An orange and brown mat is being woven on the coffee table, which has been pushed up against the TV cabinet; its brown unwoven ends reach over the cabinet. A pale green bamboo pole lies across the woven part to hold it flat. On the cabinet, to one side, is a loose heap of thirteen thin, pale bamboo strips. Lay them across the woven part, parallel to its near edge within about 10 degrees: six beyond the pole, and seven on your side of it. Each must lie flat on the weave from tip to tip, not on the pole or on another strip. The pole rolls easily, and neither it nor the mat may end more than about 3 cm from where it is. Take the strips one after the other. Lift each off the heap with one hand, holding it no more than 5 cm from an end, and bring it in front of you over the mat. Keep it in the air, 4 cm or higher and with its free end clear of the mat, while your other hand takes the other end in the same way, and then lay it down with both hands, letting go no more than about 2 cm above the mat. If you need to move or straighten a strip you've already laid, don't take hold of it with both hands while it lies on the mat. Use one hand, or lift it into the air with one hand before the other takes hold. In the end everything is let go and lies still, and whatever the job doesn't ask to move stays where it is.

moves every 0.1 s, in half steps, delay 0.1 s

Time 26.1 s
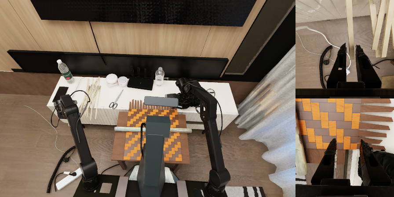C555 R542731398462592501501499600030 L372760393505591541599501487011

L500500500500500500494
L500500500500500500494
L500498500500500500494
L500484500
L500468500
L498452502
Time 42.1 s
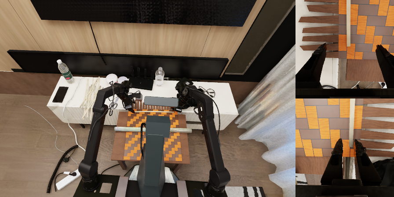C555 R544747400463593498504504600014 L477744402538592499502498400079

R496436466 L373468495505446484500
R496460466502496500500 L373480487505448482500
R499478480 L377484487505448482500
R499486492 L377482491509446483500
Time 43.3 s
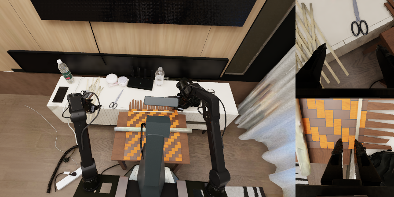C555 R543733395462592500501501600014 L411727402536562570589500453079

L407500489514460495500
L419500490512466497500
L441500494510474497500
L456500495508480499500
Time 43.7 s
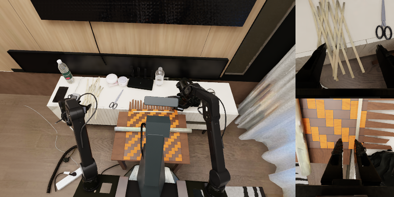C555 R543733395462593500501501600014 L394726401519553583597500477079

L478502498502490500500
L490502497
L496498500
L496498500
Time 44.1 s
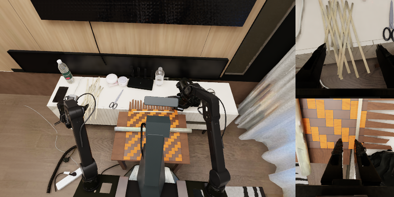C555 R543733395462593500501501600014 L391726400515551585598501482079

L496498500
L496498500
L496498500
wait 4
R500500500500500500515 L498506496494502500460
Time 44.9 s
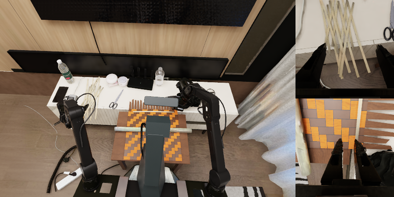C555 R543733395462593500501501600014 L390726400514551585599501483079

R500500500500500500515 L496514494486502503460
R500500500500500500509 L491526489472506506460
L489532487462510507469
L483540483453510509481
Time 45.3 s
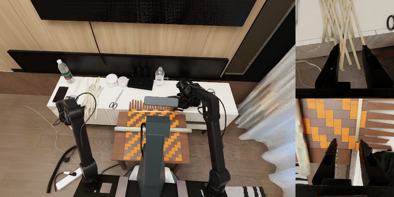C555 R543733395462593500501501600029 L389732397515564575598500480029

L481548483447512512493
L483552485447512512500
L485558485451510510500
L493564492466508504500
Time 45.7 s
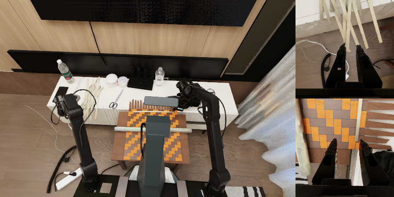C555 R543733395462593500501501600029 L384741392511588547597502474017

L498570496478506504500
L502570498488504501500
L506562500496504498500
L504544502
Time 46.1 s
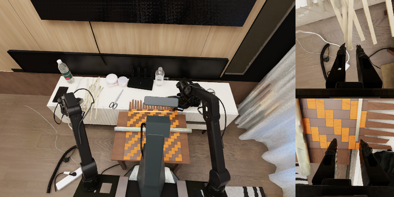C555 R543733395462593500501501600029 L383752391510593534596500472017

L506534498
L506518500
L506508502
L506504502
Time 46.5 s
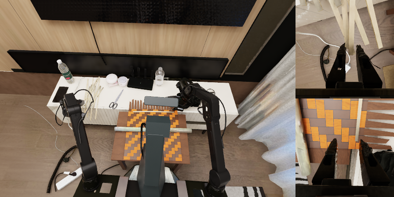C555 R543733395462593500501501600029 L383758391510593534596500470017

L504504502
L504502502
L504504500
L504502500
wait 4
L500502500500500500484
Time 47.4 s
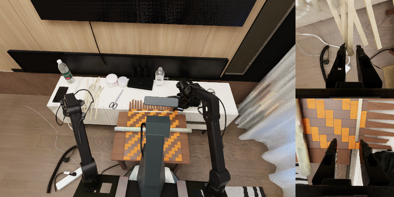C555 R543733395462593500501501600029 L383758392511593534595500470017

L500502500500500500484
L500500500500500500494
L500500500500500500494
L500500500500500500494
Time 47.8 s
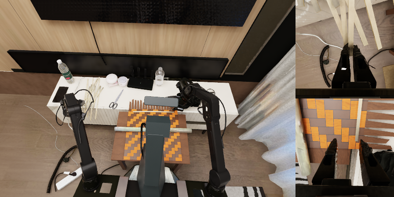C555 R543733395462593500501501600029 L383758392511593534595500470007

L500484500
L500468500
L498452502
L497440508
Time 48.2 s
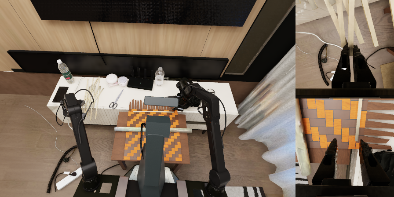C555 R543733395462593500501501600029 L385757390512594532595498470007

L493458509
L494478506
L496492502
L496496500
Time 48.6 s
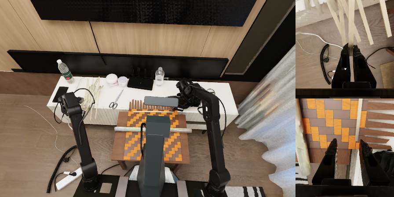C555 R543733395462593500501501600029 L384751392511593534595499470007

L496496502
L496496502
L496496500
L496496500
L498498502
hold
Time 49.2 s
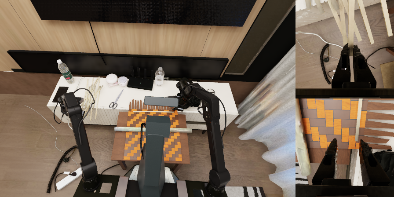C555 R543733395462593500501501600029 L384751391511594534595499470007

hold
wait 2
L504488498
L506478494
L519460485504504500494
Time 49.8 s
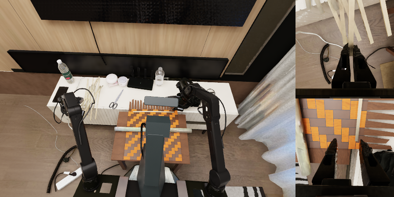C555 R543733395462593500501501600029 L384749391511594534595499470007

L532450476504506500494
L566464467502514500494
L594482465500524500494
L619498480498538498494
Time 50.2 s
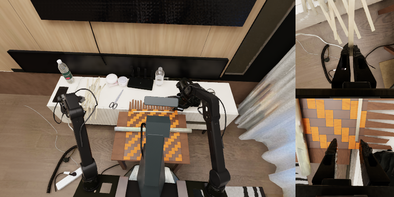C555 R543733395462593500501501600029 L392742387513593535593501464007

L624500497500548498494
L621500515500552498494
L618500522500552498494
L618500526500552498494
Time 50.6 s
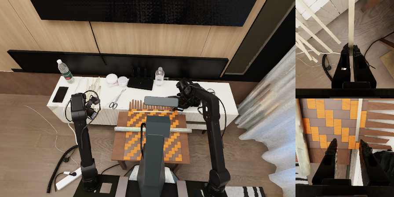C555 R543733395462593500501501600029 L415742387523593529577500436007

L620500526500552500494
L622502521498552498494
L626504519498552498494
L626502519500550498494
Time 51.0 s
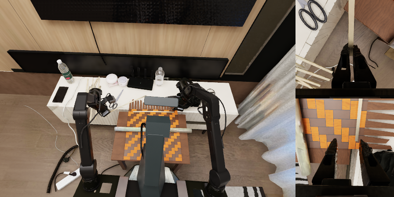C555 R543733395462593500501501600029 L437741391532593519550501413007

L628502517500550498494
L621502515500546498494
L617502516500542498494
L599502513500534500494
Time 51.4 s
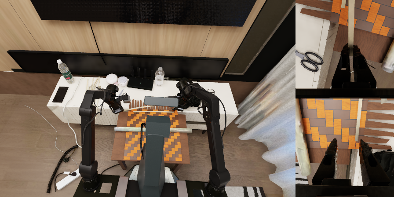C555 R543733395462593500501501600029 L460741394536593508520501402007

L585502510500528500494
L561504506500520500494
L544504505500514500494
L522504502498508500494
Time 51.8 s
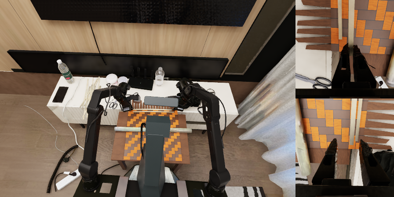C555 R543733395462593500501501600029 L474741396537593502503501400007

L510502501
hold
hold
L502504498
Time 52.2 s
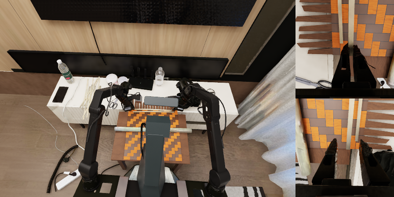C555 R543733395462593500501501600029 L476741397537593501501501400007

L502504498
L502504498
hold
hold
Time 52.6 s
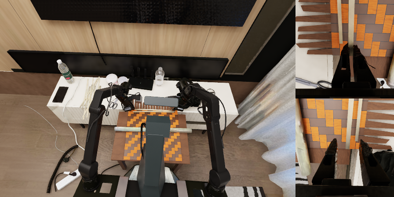C555 R543733395462593500501501600029 L476741397537593500501500400007

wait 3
R502514500500502502493
R502528502500504502493
R506548498498506500495
R508558499498506500500
R508550497496504500500
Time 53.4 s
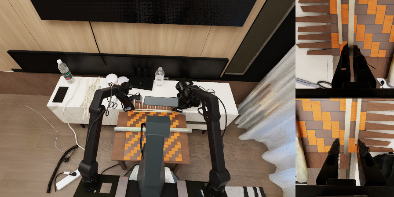C555 R542738395461592502503499600022 L476741397537593500501500400007

R506540498
R504524498
R504514498
R504506500
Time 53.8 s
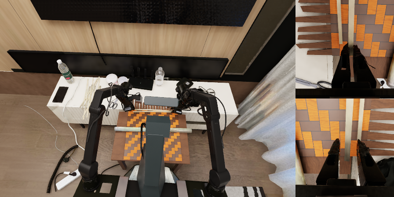C555 R543743395461592502504500600022 L476741397537593500501500400007

R504506500
R504506500
R504504500
R502504500
hold
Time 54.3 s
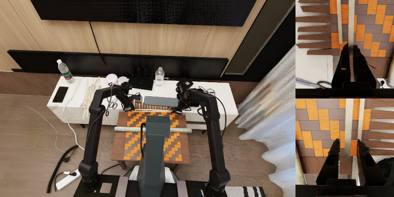C555 R543744395461592501504500600022 L476741397537593500501500400007

hold
hold
hold
hold
R500500500500502500478
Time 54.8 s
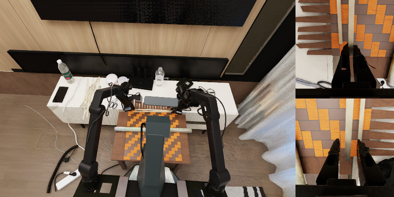C555 R543744395461592501504501600022 L476741397537593500501500400007

R500498500500502500478
R500498500500500500491
R500498500500500500494
R500498500500500500494
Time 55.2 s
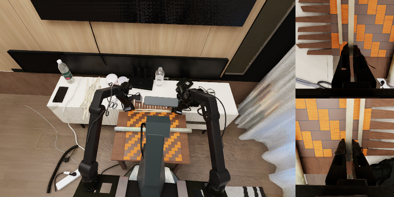C555 R543744395461592501505501600007 L476741397537593500501500400007

R500498500502500500494
R500510504 L500512502
R500522504 L498524504502500498494
R501540508 L498546506
R498556506498500498494 L498560502
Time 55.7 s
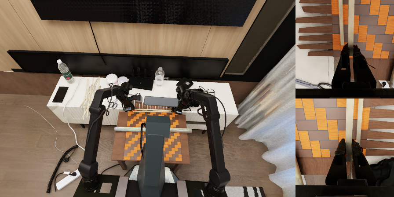C555 R543746396461592503505499600007 L477744398538592502501502400007

R498558500 L498560498
R498554498 L496552496
R498538498 L496534498
R498526498 L498524498
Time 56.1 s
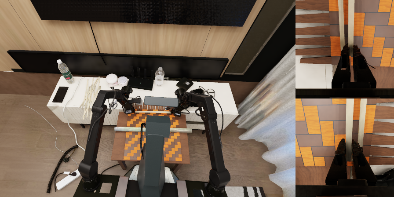C555 R543755397462592502505500600007 L477753398538592502501501400007

R498514500 L498514498
R498506500 L498506498
hold
hold
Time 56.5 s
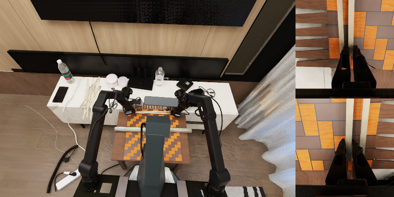C555 R543757396462593501505501600007 L477756398538593501501501400007

hold
R498498500500498500514 L498496498498500498540
R498494500500498500508 L500492498498500498540
R498476500 L498474500500498500540
R500458500 L498458504502498500540
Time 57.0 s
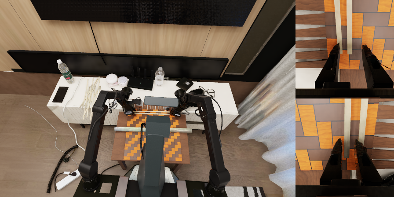C555 R543757397462592501505501600015 L477755397539592499500499400042

R500420502 L494420506502496500531
R498386504 L489392511504492498517
R493384492506498502500 L457404513507472489500
R494400478506496502500 L425432515507454483500
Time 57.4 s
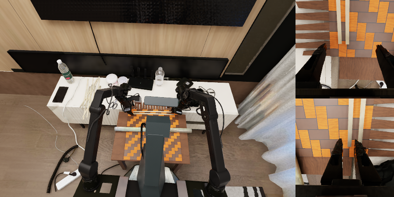C555 R544744396462593499504502600014 L475742397541591501504499400079

R496436466504494500500 L392466506503446484500
R498462466 L390480502505444484500
R498482478 L394484501507444485500
R499490490 L394482503509444485500
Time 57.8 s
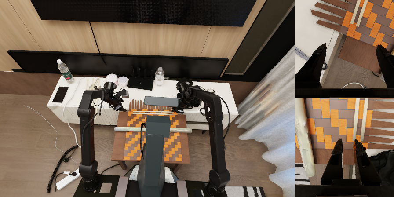C555 R543733391462592500502501600014 L458734400549585520539500408079

R500494496 L396484503511446485500
R500496498 L394486501513446487500
R500498496 L394486501515444489500
L394486501515444489500
